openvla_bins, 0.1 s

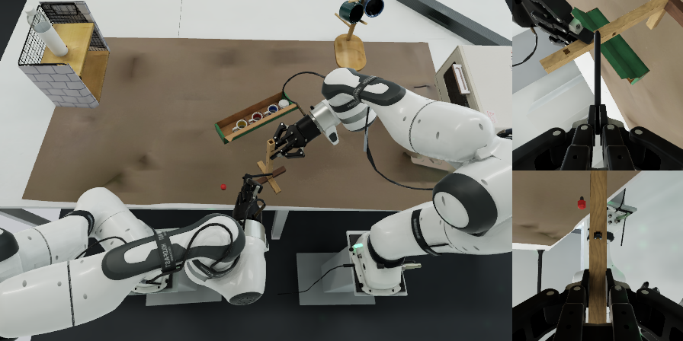R 51 -53 995, -80 56 20, 47 80 -36, 19. L -24 24 895, -1 -71 70, -46 63 63, 7. Camera 1079, 0 -40 -92

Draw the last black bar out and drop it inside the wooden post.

128 128 128 128 128 128 1 133 124 121 127 119 137 1
